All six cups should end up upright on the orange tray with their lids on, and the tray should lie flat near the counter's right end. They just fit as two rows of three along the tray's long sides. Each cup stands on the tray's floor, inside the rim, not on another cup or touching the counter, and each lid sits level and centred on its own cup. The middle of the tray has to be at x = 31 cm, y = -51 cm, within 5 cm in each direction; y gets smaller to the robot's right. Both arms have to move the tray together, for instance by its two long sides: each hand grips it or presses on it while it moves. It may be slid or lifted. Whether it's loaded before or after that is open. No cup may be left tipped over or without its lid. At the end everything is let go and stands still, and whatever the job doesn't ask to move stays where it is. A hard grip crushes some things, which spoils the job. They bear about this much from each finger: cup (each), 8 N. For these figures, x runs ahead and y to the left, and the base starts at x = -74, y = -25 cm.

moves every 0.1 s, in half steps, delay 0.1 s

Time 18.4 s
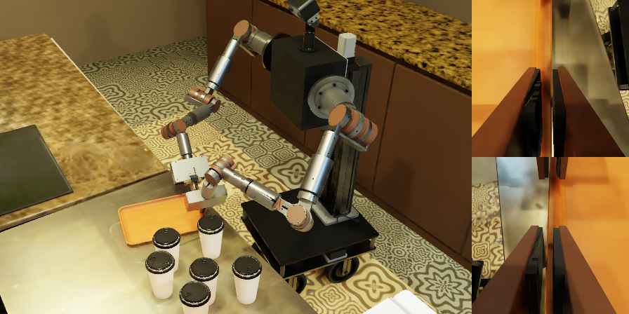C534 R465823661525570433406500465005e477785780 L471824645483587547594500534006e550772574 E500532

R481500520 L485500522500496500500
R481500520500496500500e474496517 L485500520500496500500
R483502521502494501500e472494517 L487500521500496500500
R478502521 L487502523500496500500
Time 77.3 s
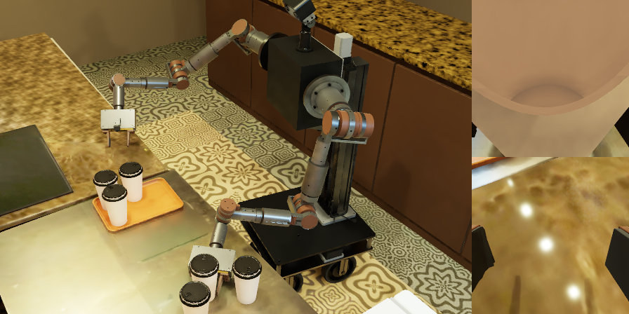C534 R379809730503571430400499495072e441777820 L478820539482519403402501519068e568814619 E500532

L500474500
L500474500
L500474500
L498486499
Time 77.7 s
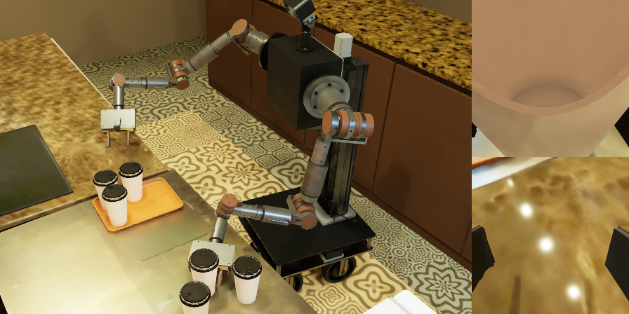C534 R379809730503571430400499495072e441777820 L478815540482519403402501519068e567814619 E500532

L498496499
L501498498
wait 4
L484500513500504500500e496500500
L440498549500520500500e491498501
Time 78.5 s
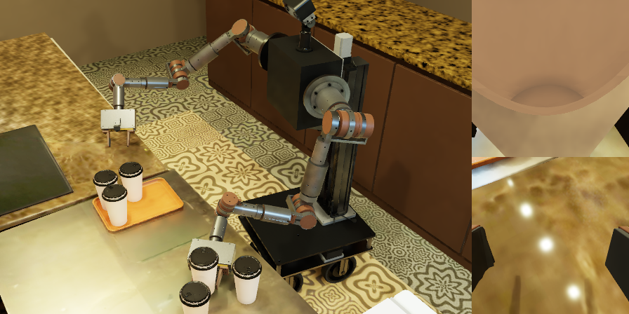C534 R379809730503571430400499495072e441777820 L477814540481519404402500519068e566814619 E500532

L386494599502542501500e488498502
L352492652501558498500e482496502
L339490707500570500500e478494502
L345490757500578500500e474494505
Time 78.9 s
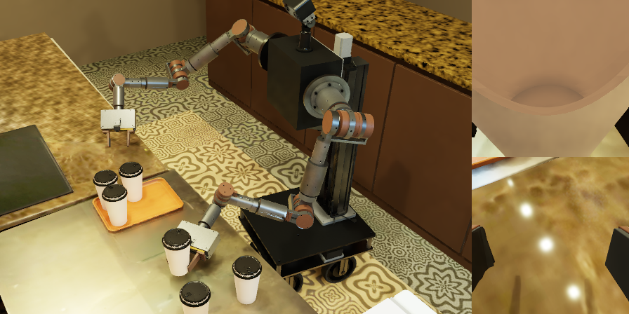C534 R379809730503571430400499495072e441777820 L447812572443520420419501558068e563813619 E500532

L371490793500582500500e474494507
L411492813500584500500e475494509
L455494809500580500500e477494508
L495496786500570500500e479494509
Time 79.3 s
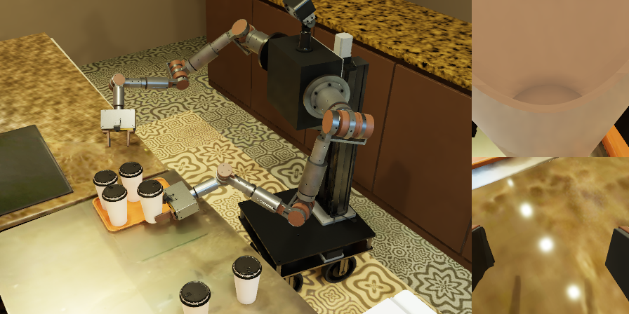C534 R379809730503571430400499495072e441777820 L427811631409520463462501593068e558812620 E500532

L520498742499560502500e483496510
L532500680500546500500e489498506
L524502602500526500500e492498503
L509500536500508500500e497500501
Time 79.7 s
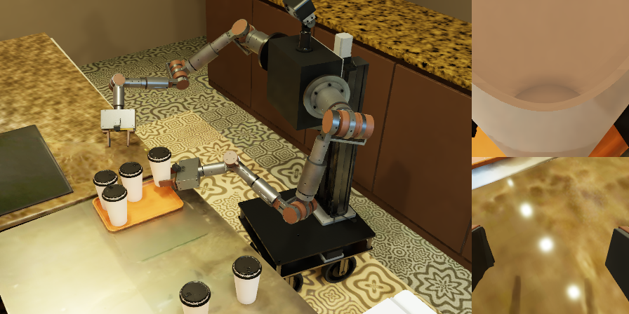C534 R379809730503571430400499495072e441777820 L431811680402520504504500600068e555811622 E500532

L502500505
hold
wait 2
L487516499e500500504
L464550499e497502518
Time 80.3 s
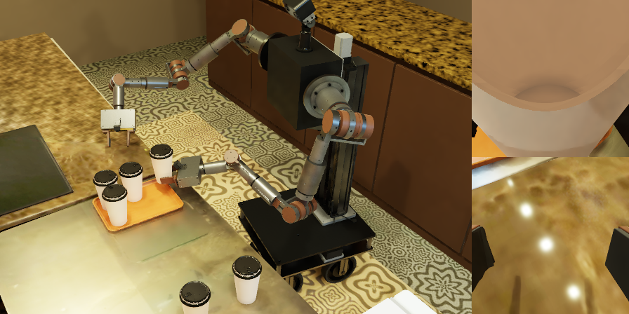C534 R379809730503571430400499495072e441777820 L430812680402520504504501600068e554811624 E500532

L455578499e495502528
L469566503e495502524
L488528502e498500510
L498504499
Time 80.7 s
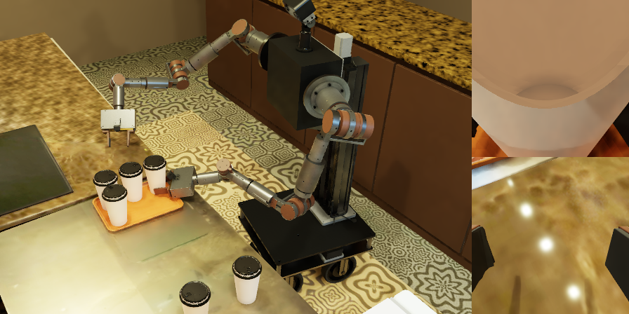C534 R379809730503571430400499495072e441777820 L424824680402520504504501600068e554811627 E500532

hold
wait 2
L500500500500500500504
L502498501
L513496499
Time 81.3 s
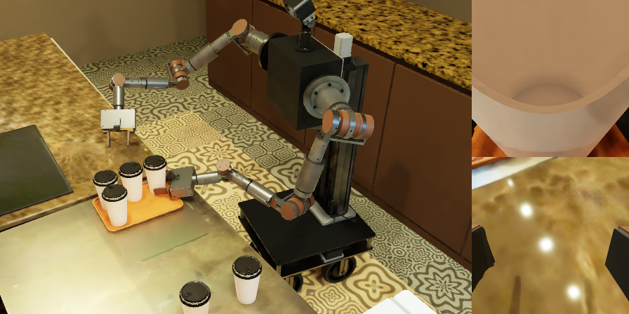C534 R379809730503571430400499495072e441777820 L423824681402520504504500600071e554811627 E500532

L522494498
L522492500
L522490500
L520486499
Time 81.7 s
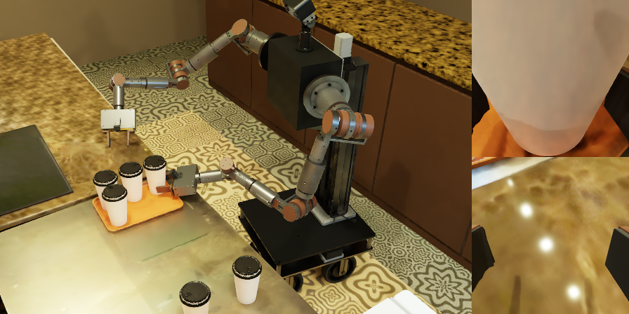C534 R379809730503571430400499495072e441777820 L427821680402519504504500600071e556812626 E500532

L520486499
L520484499
L519484501
L517484500
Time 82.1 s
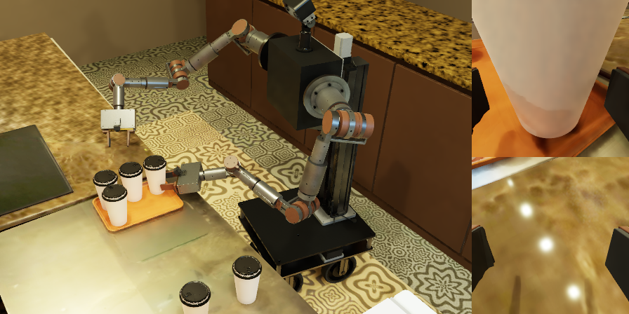C534 R379809730503571430400499495072e441777820 L431818680402519504504500600071e558813624 E500532

L520484499
L520484499
L519486501
L517484500
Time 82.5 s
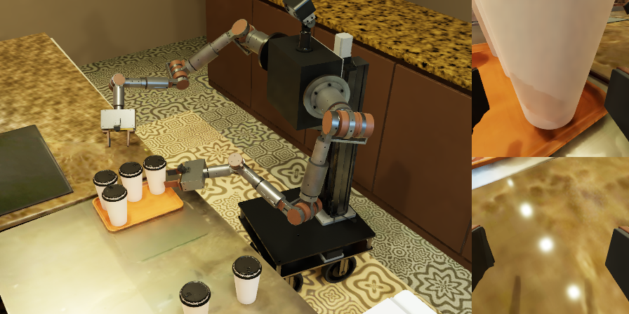C534 R379809730503571430400499495072e441777820 L435814680402519504504500600071e560813623 E500532

L518484498
L518484498
L517484500
L517482500
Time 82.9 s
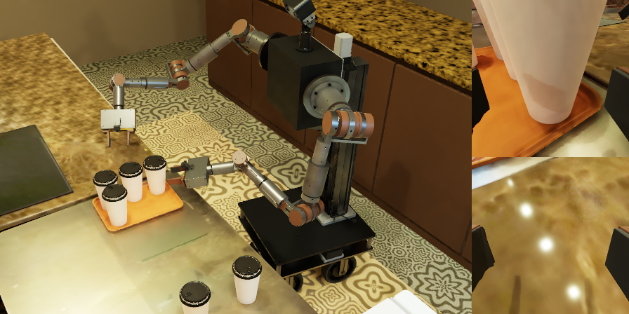C534 R379809730503571430400499495072e441777820 L439810680402519504504500600071e561813621 E500532

L517480500
L514480501
L513480501
L509490499
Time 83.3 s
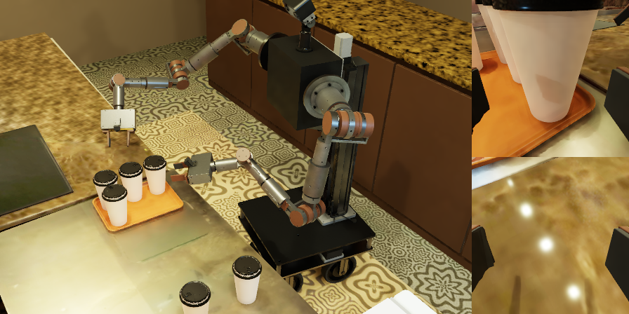C534 R379809730503571430400499495072e441777820 L442806680402519504504500600071e562814621 E500532

hold
hold
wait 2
L497504471503492499500e508504501
L497518387503466497500e529512503
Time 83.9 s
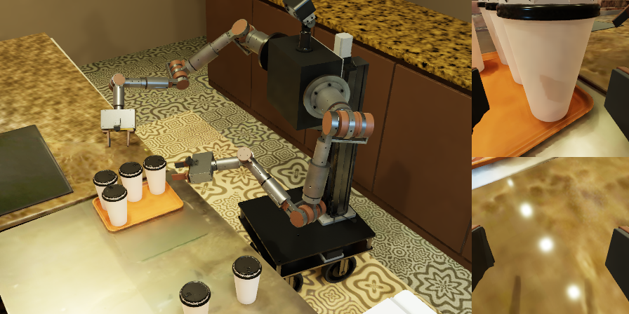C534 R379809730503571430400499495072e441777820 L443806679402520503503500600071e563814621 E500532

L512538283507436494500e556520505
L555554206507414492500e579524507
L620562160506396491500e593524509
L586536308501440496500e555512507
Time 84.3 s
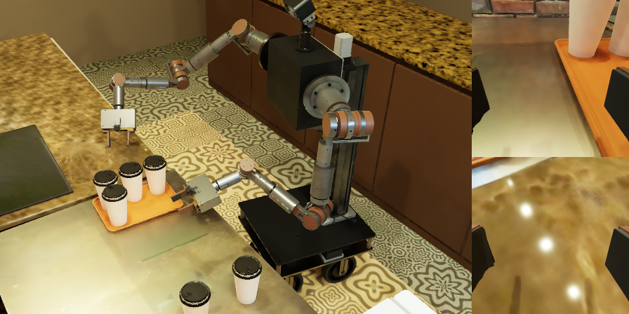C534 R379809731503571430400499495072e441777820 L451815626416525452450497587071e575818621 E500532

L624530321499438497500e559510508
L722532237494402498500e587510513
L643518348494444498500e557506507
L637508392494452500500e548502508
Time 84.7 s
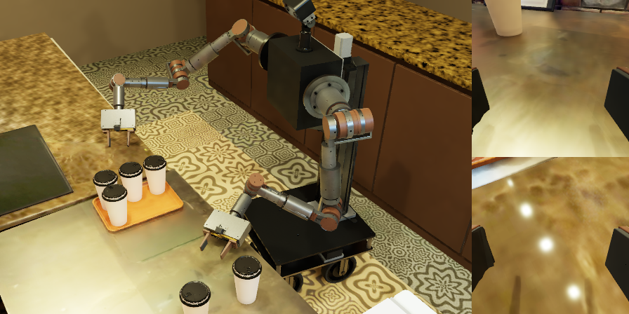C534 R379809730503571430400499495072e441777820 L487821578457524413410500545072e591820624 E500532

L689500370490436503500e556502509
L635498418491458501500e545500507
L550498472496484499500e516500504
L508500497
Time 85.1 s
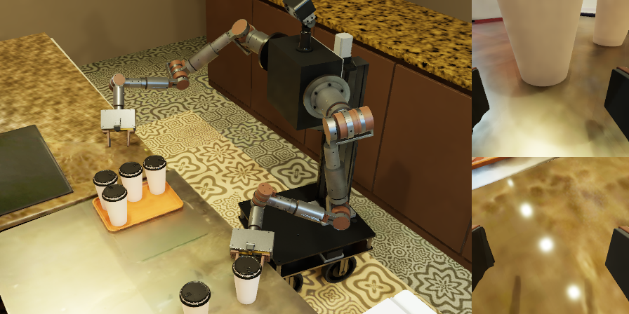C534 R379809730503571430400499495072e441777820 L513821560486519403401501515072e599820625 E500532

hold
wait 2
L493500474497496501500e487500501
L485508419497484501500e450498506
L487520385500476500500e423496510
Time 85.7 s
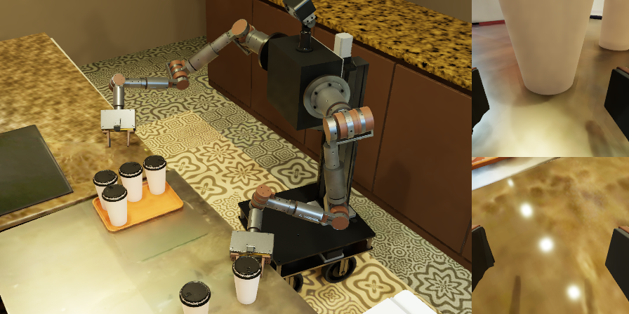C534 R379809730503571430400499495072e441777820 L513822555489518402401501511072e597820625 E500532

L495520410502480501500e436496509
L499510463502490501500e471498503
L500502494
hold
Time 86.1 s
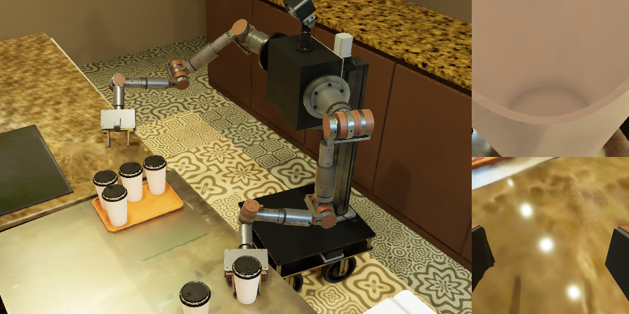C534 R379809730503571430400499495072e441777820 L511824540500518402400501500072e586820627 E500532

hold
hold
L500500500501500503494
L500500500501500503494
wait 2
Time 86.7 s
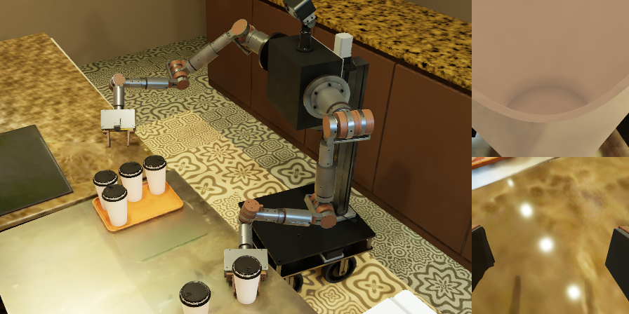C534 R379809730503571430400499495072e441777820 L511825541500519402400501500068e586820627 E500532

L500490500
L500478500
L500474500
L500474500
L500474500
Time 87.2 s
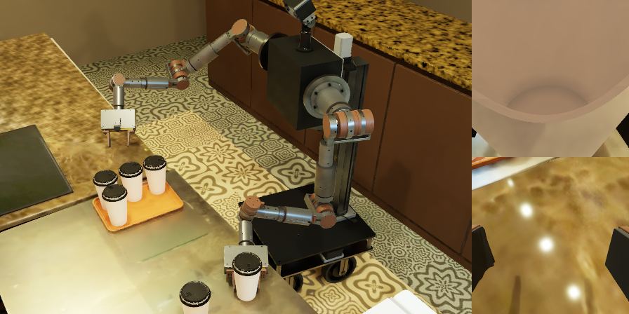C534 R379809730503571430400499495072e441777820 L511820541500519402400500500068e586820627 E500532

L500474500
L500474500
L498474499
L498486499
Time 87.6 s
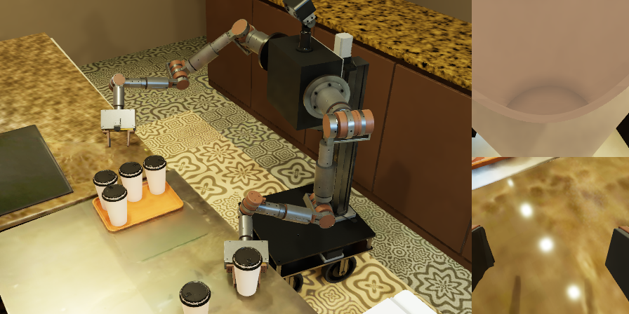C534 R379809730503571430400499495072e441777820 L511815541500519402400500500068e585819626 E500532

hold
hold
hold
L468502511500510500500e494500498
L380506547502536501500e477496493
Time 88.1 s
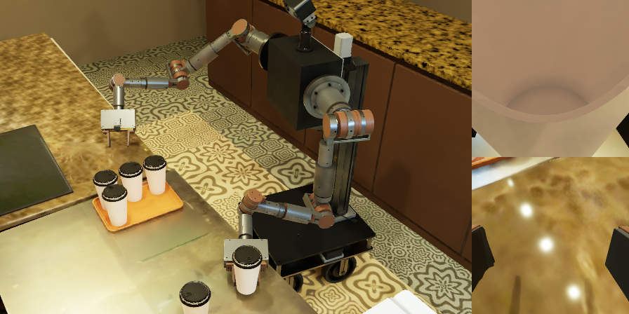C534 R379809730503571430400499495072e441777820 L508814542497519402400500503068e582819625 E500532

L283508604504566500500e453492488
L221504673503588499500e434486482
L209498742502602501500e424480481
L343494651502558501500e455488489
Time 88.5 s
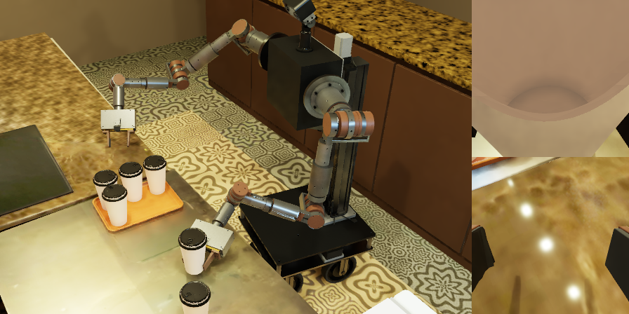C534 R379809730503571430400499495072e441777820 L460815571447522418416499554068e574817623 E500532

L373492674499556502500e454484491
L329494783497590503500e436476488
L369494792497588503500e435474490
L429498730497566501500e450478491
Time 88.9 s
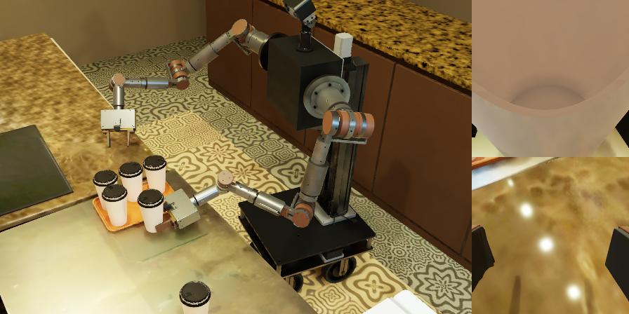C534 R379809730503571430400499495072e441777820 L423814630407520469468499595068e561813621 E500532

L471500635497538501500e468484494
L492498546499512502500e488494497
L500500506
hold
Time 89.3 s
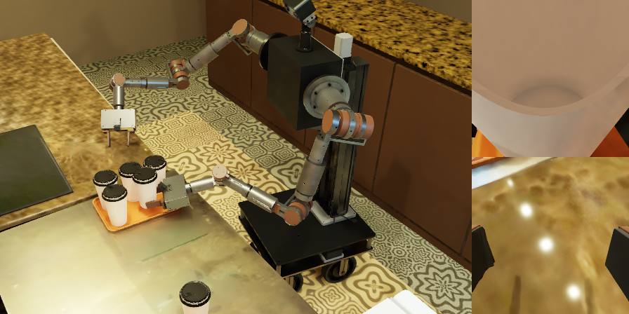C534 R379809731503571430400499495072e441777820 L419814647403519484484500599068e555810620 E500532

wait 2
L488516497e493498506
L468552494e488498519
L470560495e489500523
L488530497e496500511
